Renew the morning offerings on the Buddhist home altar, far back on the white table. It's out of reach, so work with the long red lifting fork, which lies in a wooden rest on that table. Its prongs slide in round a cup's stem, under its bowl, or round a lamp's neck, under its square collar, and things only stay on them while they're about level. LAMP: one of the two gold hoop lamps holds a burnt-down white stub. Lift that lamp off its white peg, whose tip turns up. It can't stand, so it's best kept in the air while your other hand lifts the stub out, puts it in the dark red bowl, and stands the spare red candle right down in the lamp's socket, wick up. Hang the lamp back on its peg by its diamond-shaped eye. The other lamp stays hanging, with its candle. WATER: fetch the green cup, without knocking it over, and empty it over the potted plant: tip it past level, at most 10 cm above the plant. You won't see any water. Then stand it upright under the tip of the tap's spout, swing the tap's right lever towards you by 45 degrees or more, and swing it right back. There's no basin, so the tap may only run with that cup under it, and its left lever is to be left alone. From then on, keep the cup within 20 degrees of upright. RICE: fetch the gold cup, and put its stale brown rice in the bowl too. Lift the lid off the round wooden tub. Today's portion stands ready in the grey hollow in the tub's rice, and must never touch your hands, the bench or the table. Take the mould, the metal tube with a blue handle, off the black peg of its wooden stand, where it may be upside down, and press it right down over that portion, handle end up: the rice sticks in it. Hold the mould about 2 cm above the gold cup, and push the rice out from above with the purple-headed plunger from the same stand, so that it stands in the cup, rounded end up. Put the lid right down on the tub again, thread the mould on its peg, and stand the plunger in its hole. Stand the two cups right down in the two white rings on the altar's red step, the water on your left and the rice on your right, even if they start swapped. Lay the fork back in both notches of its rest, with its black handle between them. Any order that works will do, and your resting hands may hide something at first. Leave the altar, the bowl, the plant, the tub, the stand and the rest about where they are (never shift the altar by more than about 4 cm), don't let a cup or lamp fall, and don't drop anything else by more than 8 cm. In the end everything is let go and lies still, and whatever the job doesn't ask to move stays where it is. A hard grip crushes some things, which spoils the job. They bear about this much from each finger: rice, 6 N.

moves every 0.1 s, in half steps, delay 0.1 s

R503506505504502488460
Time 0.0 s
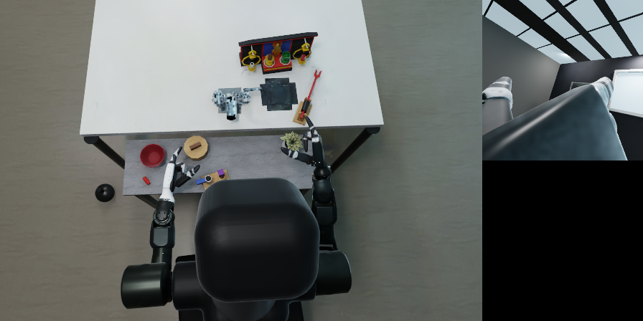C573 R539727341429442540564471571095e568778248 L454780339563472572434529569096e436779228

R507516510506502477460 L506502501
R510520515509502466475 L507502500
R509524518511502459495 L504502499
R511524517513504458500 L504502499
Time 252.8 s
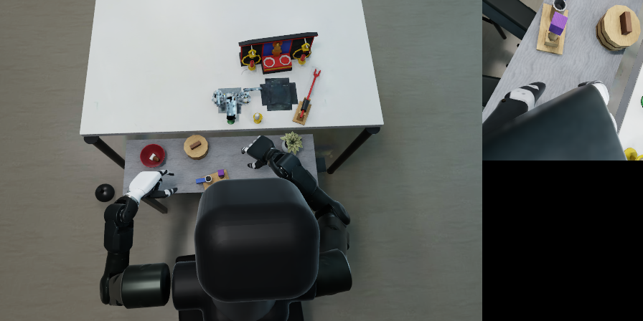C573 R505787338454589498450476583040e575764282 L441781315571565527474489596044e405769228

R558476553530488469500
R558472555532490469500
R552480543530486469500
R548482540525486469500e537454528
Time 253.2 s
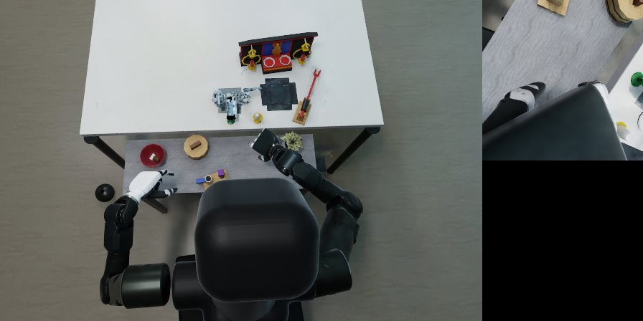C573 R515785346473595513438472573040e582756288 L441781315571565527474489596044e405769228

R551482541525488469500e537450528
R556476549529488467500
R558476548529488467500
R553482542527488468500
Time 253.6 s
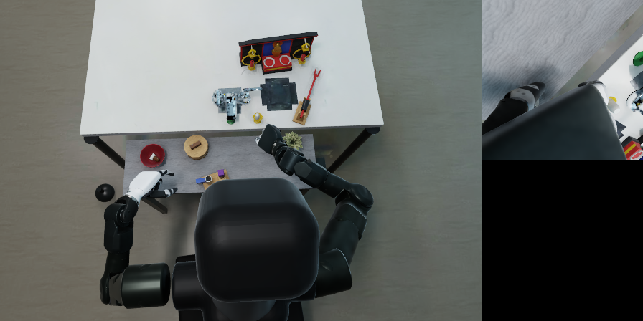C573 R523783353492595528426475562040e588750292 L441781315571565527474489596044e405769228

R552484540525488469500
R552486540525488469500e533452517
R552486540525488469500e533450517
R559476547527490468500
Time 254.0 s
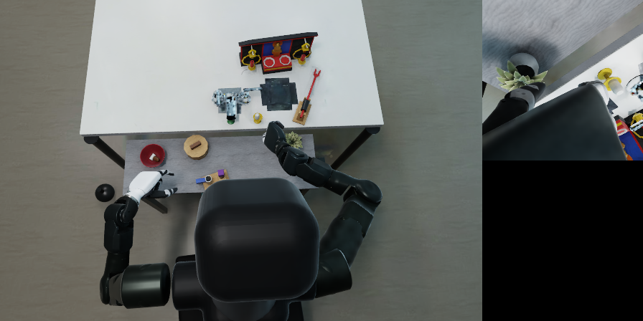C573 R532783358508590544415483550040e593744293 L441781315571565527474489596044e405769228

R558472548528492470500
R554482539525490469500
R553488537522488469500e524460508
R554488539522488469500e523458509
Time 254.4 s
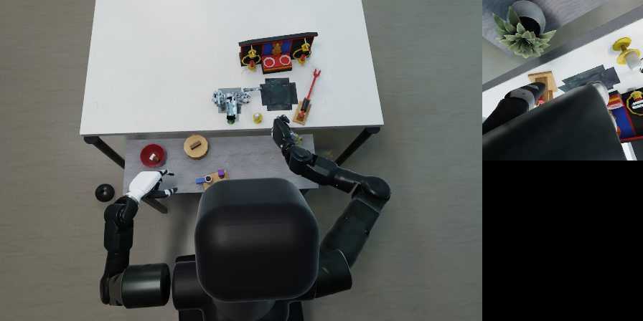C573 R541781365521577560409493540040e597738294 L441781315571565527474489596044e405769228

R557474547528490470500
R555470548529492471500
R552484540526490471500
R535490525515496483500
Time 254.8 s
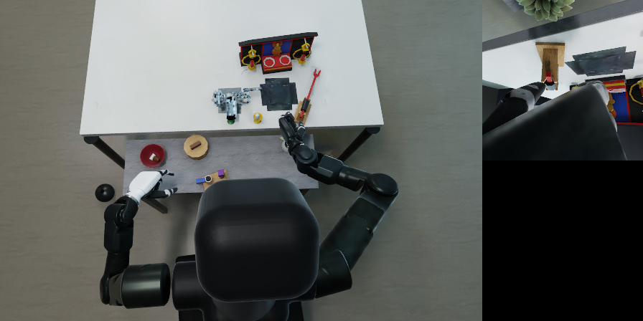C573 R550777373529559576405506532040e600733295 L441781315571565527474489596044e405769228

R531496522511498488500e506482506
R527498527513496487500e503484508
R526492529511496488500
R516494525507500496500
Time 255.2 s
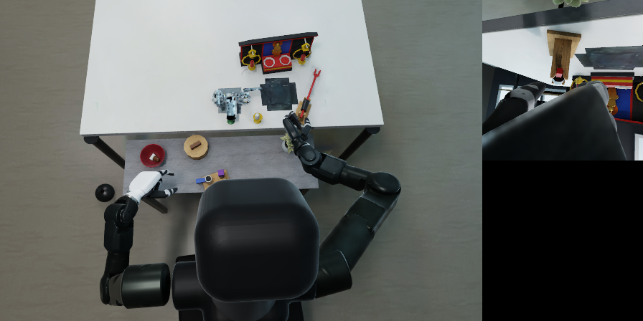C573 R555778377532551580405512530040e600732295 L441781315571565527474489596044e405769228

R509504521
R506508520
R501506516
R500506514
